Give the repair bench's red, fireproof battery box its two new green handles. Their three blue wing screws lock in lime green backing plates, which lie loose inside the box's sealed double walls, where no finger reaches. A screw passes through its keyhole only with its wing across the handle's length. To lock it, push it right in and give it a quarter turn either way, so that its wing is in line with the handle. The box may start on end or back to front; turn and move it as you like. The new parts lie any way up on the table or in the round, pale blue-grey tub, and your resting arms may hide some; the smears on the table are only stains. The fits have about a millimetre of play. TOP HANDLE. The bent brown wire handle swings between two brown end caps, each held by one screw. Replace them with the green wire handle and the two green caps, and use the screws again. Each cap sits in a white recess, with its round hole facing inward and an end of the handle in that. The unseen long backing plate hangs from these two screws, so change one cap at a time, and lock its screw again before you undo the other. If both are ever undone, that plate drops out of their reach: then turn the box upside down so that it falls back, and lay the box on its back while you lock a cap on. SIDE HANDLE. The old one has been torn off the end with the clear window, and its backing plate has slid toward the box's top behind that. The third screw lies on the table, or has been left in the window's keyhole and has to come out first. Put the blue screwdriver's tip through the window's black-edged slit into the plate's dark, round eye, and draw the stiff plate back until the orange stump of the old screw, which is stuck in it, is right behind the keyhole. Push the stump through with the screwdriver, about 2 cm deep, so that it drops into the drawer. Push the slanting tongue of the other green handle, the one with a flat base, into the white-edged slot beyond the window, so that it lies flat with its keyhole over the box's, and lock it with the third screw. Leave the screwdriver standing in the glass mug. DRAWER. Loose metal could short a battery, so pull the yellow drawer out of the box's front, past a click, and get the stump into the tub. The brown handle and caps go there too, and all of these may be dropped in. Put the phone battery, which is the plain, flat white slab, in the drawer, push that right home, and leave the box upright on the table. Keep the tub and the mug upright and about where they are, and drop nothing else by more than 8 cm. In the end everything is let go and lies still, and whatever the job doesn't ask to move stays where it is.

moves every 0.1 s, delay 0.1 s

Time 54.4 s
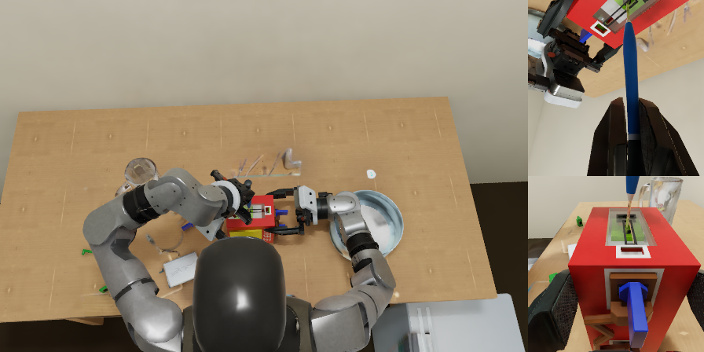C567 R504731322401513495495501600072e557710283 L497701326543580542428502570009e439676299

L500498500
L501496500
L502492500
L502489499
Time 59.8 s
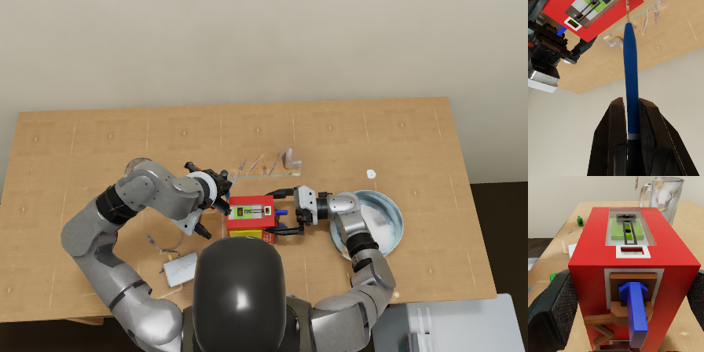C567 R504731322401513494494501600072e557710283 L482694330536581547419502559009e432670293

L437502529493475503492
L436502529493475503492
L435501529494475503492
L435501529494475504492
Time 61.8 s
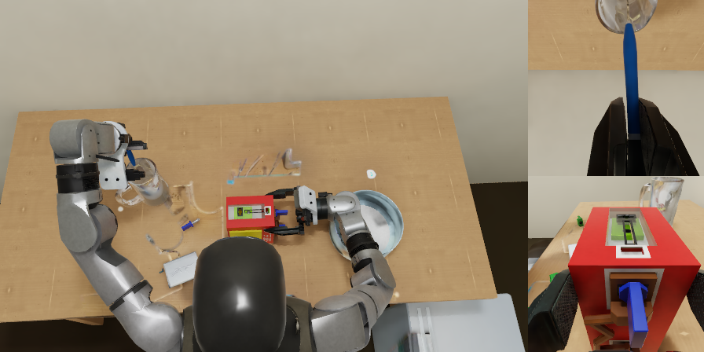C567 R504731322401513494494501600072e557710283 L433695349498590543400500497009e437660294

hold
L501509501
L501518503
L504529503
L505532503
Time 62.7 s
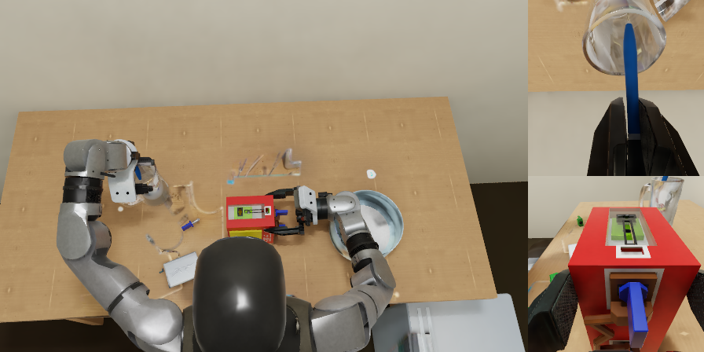C567 R504731322401513494494501600072e557710283 L433717349496591541400498496009e431672292

L503530504503500498492e495512496
L501530502
L502524501
L500515502
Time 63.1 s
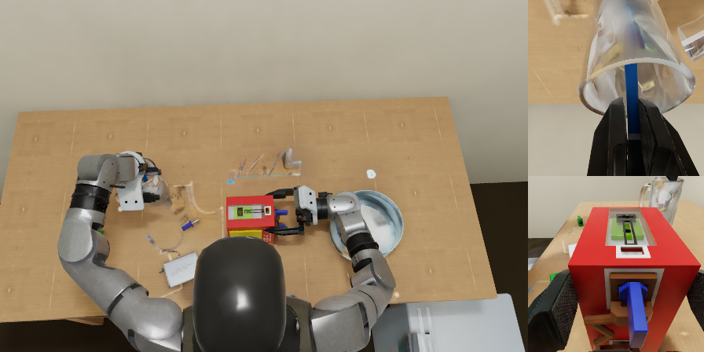C567 R504731322401513494494501600072e557710283 L433728349498590543400499496009e429677290

L500506502
L500503500
L500500500
hold
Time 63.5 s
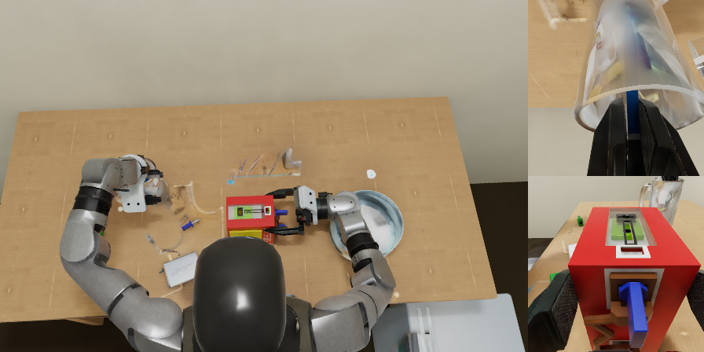C567 R504731322401513494494501600072e557710283 L434730350498590543400499497009e429679290

hold
hold
L499499500500500500514
L500499500500500500514
L499500500500500500511
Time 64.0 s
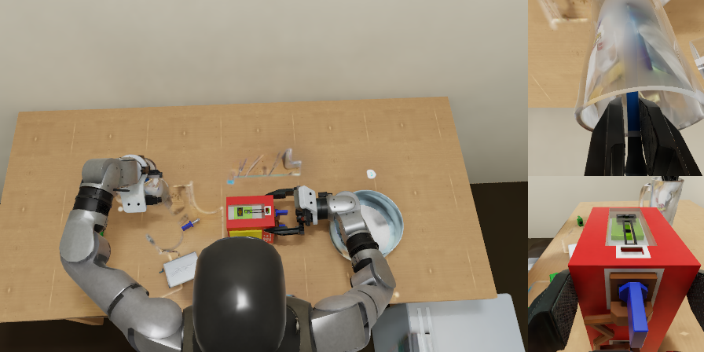C567 R504731322401513494494501600072e557710283 L434729350498590543400499497020e429679290

hold
hold
hold
hold
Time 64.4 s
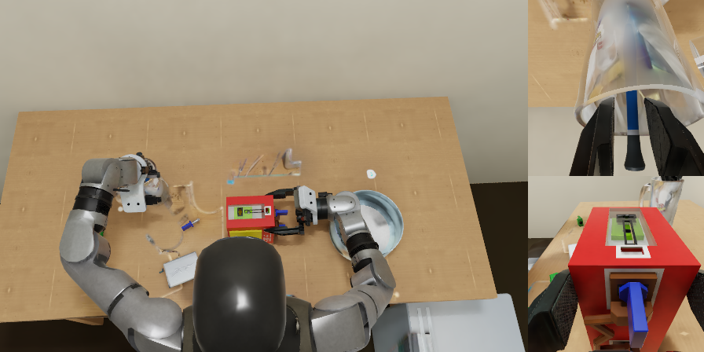C567 R504731322401513494494501600072e557710283 L434729350498590544400499497022e429678290

L500491497
L500482494
L502466490
L506455489
L506455488
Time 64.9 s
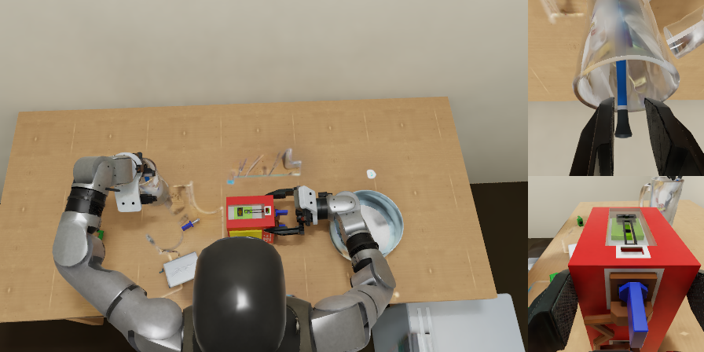C567 R504731322401513494494501600072e557710283 L432719348496590544400498495022e428674288

L506461489
L515481482494491490500
L523498476490481483500
L532510470487474476514
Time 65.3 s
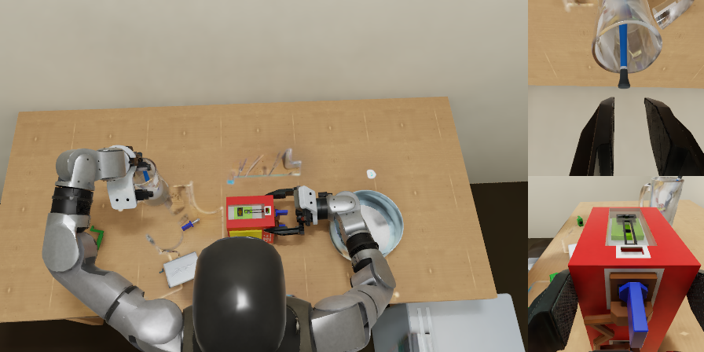C567 R504731322401513494494501600072e557710283 L435710343498591541401505485022e426670285

L537512468487473474514
L540513467486470472508
L541513466485468471500
L542513465485467471500
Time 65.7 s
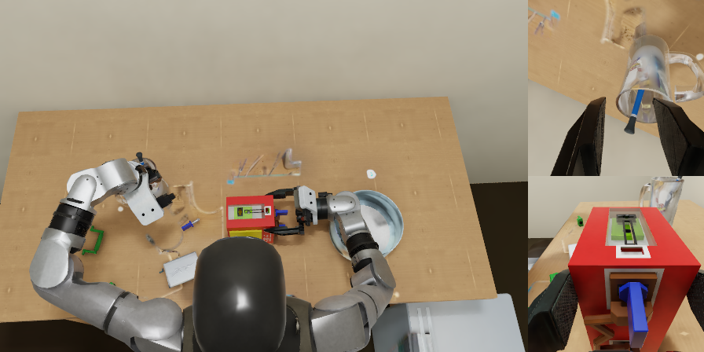C567 R504731322401513494494501600072e557710283 L446715332515594530418529450035e422671278

L541513465485467471500
L541513465485467472500
L539513465484466472500
L538514465484466472500
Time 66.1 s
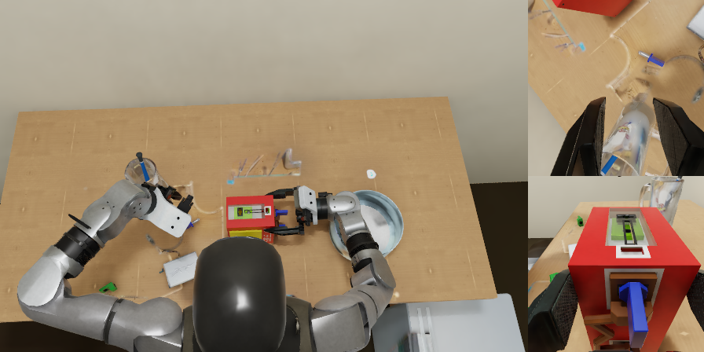C567 R504731322401513494494501600072e557710283 L460720320536590526458541419035e419671271

L536514464484466472500
L536515464484467473500
L535515464483467473500e497509492
L535517463482467473500e497515495
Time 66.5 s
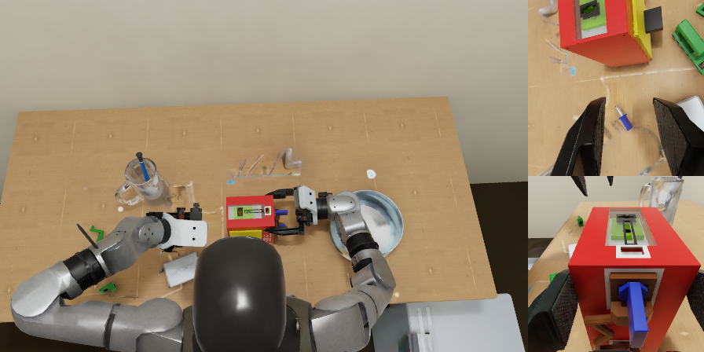C567 R504731322401513494494501600072e557710283 L473725308553579531509531405035e418672267

L535514465484467473500
L533518471488471476500
L529529471488474478500
L518534481492484487500
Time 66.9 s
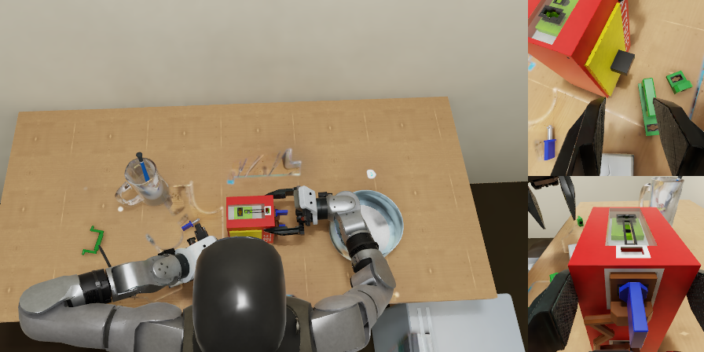C567 R504731322401513494494501600072e557710283 L485733296562567541550506413035e418681266

L507534491497493495500
L500526497
L500519494
L501510493
